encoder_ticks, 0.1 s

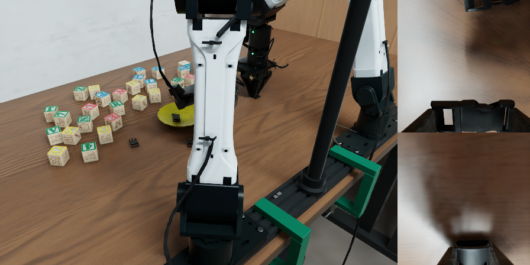R joints 4 110 66 -46 -1 0, 327 -228 13, -1 0 -100, 6 -100 0, 18. L joints -47 102 66 -57 -1 -82, 208 34 54, -3 4 -100, 58 -81 -5, 42. Camera -212 458 456, 62 -54 -56, -65 -76 0
2099,3304,2799,1527,2036,2050,18,1509,3212,2803,1404,2040,1116,42

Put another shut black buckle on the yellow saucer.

2100,3307,2798,1525,2033,2044,0,1552,3272,2941,1357,2039,1132,36
